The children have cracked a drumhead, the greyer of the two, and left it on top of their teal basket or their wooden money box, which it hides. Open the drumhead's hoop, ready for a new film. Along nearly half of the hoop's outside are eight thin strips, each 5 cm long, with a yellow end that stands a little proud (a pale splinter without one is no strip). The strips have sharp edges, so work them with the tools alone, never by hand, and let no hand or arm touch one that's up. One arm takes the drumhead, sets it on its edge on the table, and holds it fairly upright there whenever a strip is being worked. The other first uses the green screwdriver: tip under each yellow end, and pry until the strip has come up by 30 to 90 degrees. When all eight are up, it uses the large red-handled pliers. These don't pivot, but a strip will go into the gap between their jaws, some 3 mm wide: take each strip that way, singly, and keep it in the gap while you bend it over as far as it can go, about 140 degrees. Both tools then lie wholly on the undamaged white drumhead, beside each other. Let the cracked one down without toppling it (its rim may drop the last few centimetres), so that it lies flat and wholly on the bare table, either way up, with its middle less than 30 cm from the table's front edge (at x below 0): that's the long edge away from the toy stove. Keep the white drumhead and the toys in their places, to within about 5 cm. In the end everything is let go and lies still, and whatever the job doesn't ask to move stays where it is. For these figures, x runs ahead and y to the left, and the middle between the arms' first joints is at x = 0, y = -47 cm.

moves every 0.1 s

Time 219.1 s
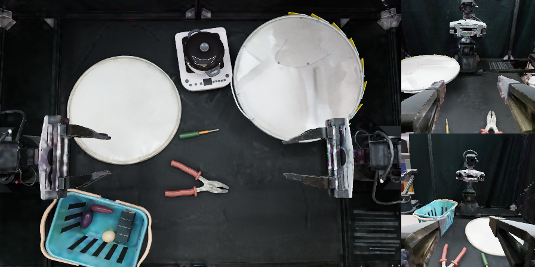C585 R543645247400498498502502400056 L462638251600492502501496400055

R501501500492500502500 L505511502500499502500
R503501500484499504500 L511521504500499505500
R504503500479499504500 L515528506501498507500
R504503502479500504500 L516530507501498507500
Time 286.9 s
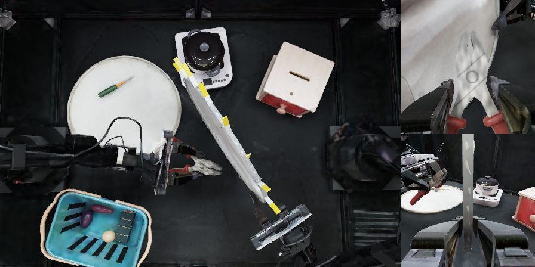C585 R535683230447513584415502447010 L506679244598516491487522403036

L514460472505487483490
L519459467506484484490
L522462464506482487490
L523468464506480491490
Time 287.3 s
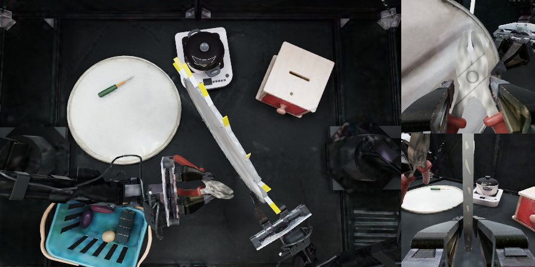C585 R535683230447513584415502447010 L513664232600498509509533406036

L522472465506479494490
L520477469506479498490
L518481472506478500490
L513486479505479504490
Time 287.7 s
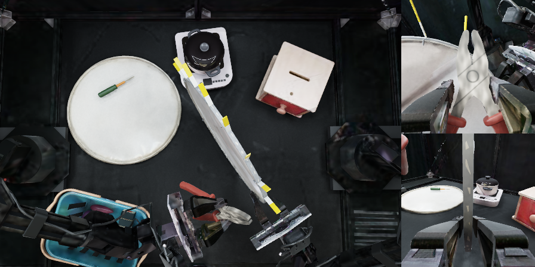C585 R535683230447513584415502447010 L519656222594493533533543416037

L510489485505479506490
L509494495504483507490
L509496502503487507490
L508498504502491505490
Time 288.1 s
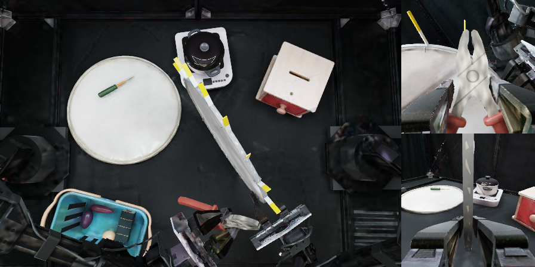C585 R535683230447513584415502447010 L522654220586499550544551426037

L508498505501495502490
L509498505
L511498506
L511498508
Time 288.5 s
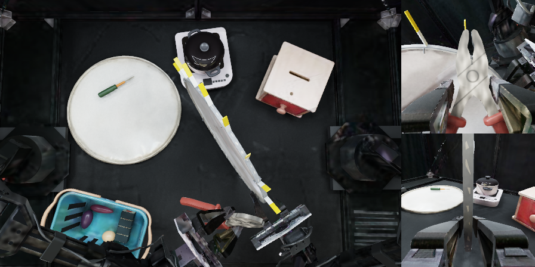C585 R535683230447513584415502447010 L524654221585500553545551427037

L509497506
L506497503
L505496502
L504496501
L504496500
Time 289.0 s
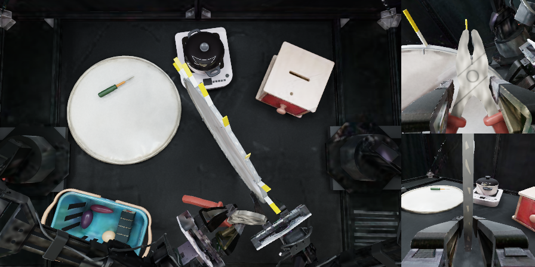C585 R535683230447513584415502447010 L524654221585500553545551427037

L504497501
L503498502
L502499502
hold
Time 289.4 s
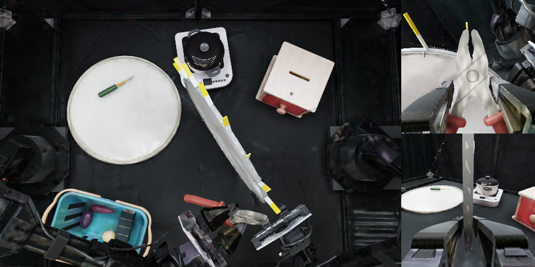C585 R535683230447513584415502447010 L525653222585499553546552428037

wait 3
L502499502
L505499504
L505499504
L505499505
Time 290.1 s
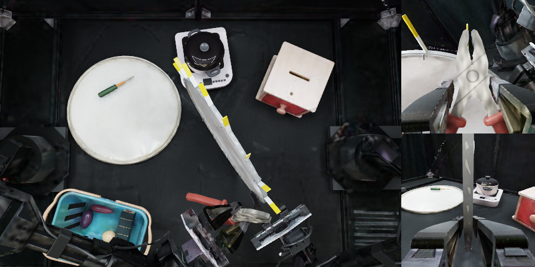C585 R535683230447513584415502447010 L527653223585499553546552428037

L505499505500500499490
L504498504
L502499503
hold
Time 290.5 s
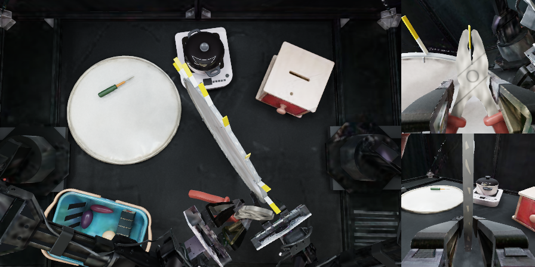C585 R535683230447513584415502447010 L528653224585499553546552428037

hold
hold
hold
hold
L501500500
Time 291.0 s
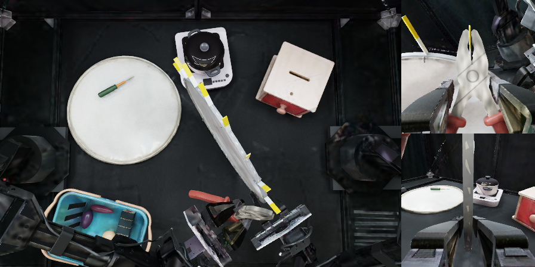C585 R535683230447513584415502447010 L528653224585499553546552428037

L503499501
L504499502
L504499504
L505499504
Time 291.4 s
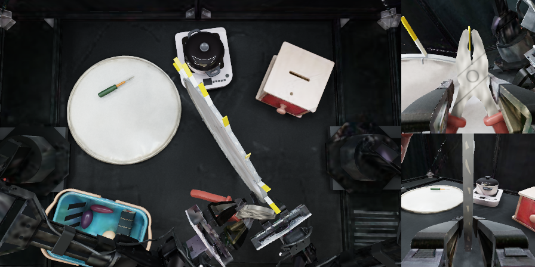C585 R535683230447513584415502447010 L529653225585499553546551427037

L506499504
L506497504
L506496503
L504497503
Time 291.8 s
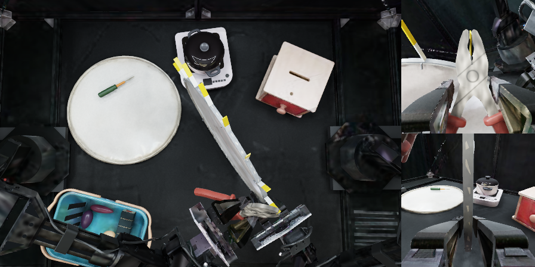C585 R535683230447513584415502447010 L531652225585499553546551427037

L502498501
hold
hold
hold
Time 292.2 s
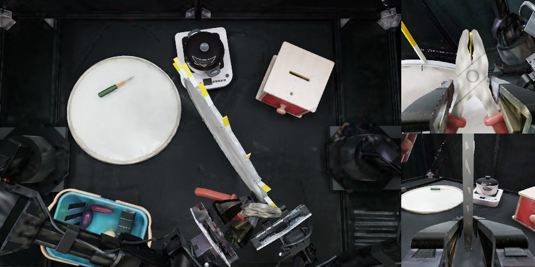C585 R535683230447513584415502447010 L531652225585499553546551427037

hold
hold
hold
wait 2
L500500500507500504490
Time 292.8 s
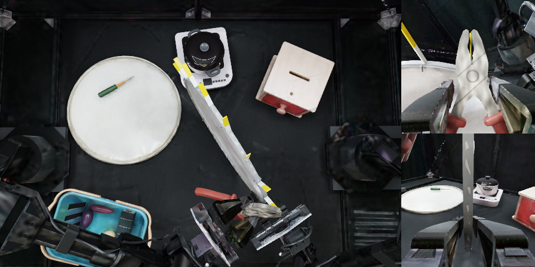C585 R535683230447513584415502447010 L531652226585499553545553428037

L501499500514500508490
L501501500518500510490
L501502498519500511490
L501503498519500511490
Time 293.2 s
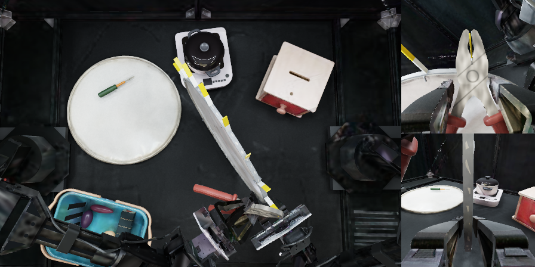C585 R535683230447513584415502447010 L532652226585499553538570440037

L500502498519500511490
L500502498519500511490
L500502498519500511490
L500503498518500511490
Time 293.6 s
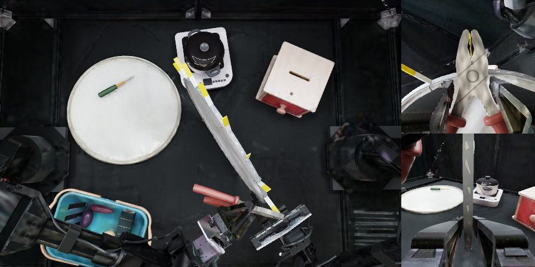C585 R535683230447513584415502447010 L532652226585499552525589462037

L500503498518500511490
L500504498518500511490
L499504498519500511490
L499505498519500512490
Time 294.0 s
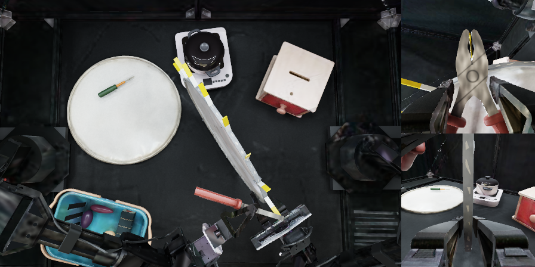C585 R535683230447513584415502447010 L532652225585499552513597482037

L499504499519500511490
L499504499518500511490
L499505499519500511490
L499506500519500512490
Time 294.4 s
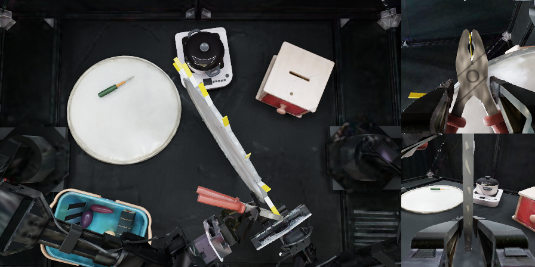C585 R535683230447513584415502447010 L532653225585499552496600508037

L498506500519500512490
L498506500519500511490
L498506501518500511490
L498506501511500507490
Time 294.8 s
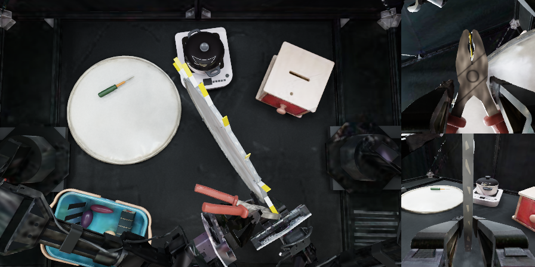C585 R535683230447513584415502447010 L532653225585499552483594529037

L498506501505500503490
L497504500501500501490
L495502499
L492501500
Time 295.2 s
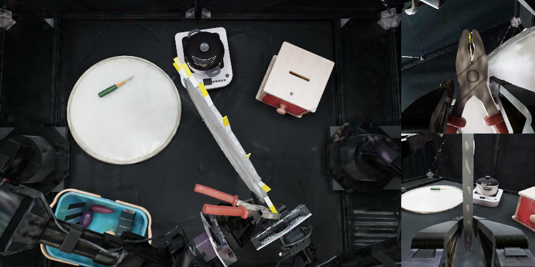C585 R535683230447513584415502447010 L532653225585499552482593531037

L488501498
L484500496
L481501495
L479500493
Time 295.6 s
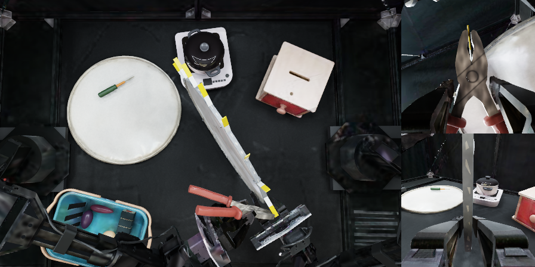C585 R535683230447513584416502446010 L529653225585499553481593532037

L478500491
L484499492481501489490
L490496493463502478490
L493495497455502473490
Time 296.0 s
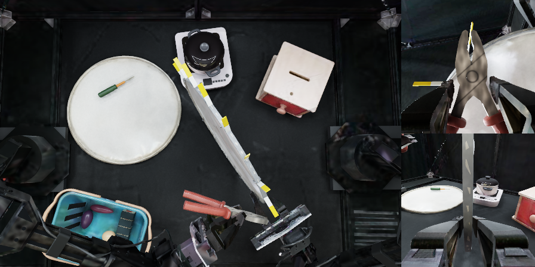C585 R535683230447513584416502446010 L525654223585499552498600505036

L494496498455502473490
L495495498454502473490
L495495498454502473490
L495496498454502473490
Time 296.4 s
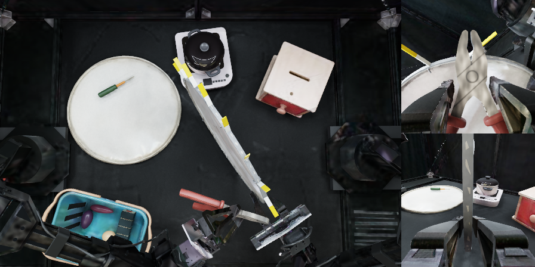C585 R535683230447513584416502446010 L525654223585499552532580450036

L495496498454501473490
L492488506465501479490
L489479513475500485490
L488472518480501488490
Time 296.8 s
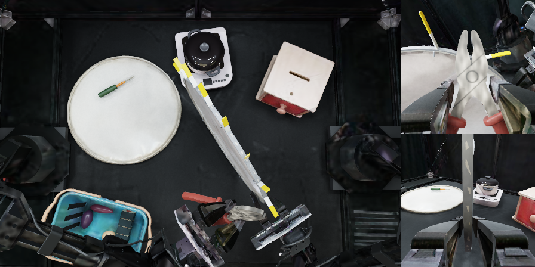C585 R535683230447513584416502446010 L523650225585498552548542423036

L489472523480500489490
L490478521484500491490
L491483516488500493490
L493492507494500496490
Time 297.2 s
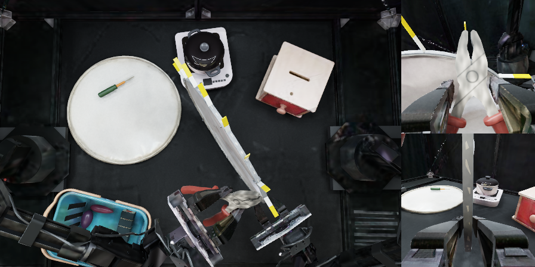C585 R535683230447513584416502446010 L521643231584498554553522418036

L495496502497500498490
L496500500
L496499500
L496499500
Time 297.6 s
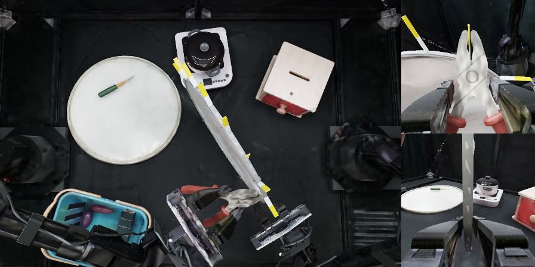C585 R535683230447513584416502447010 L521642232584498554553520418036

L496499500
L497500499
L498500499
hold
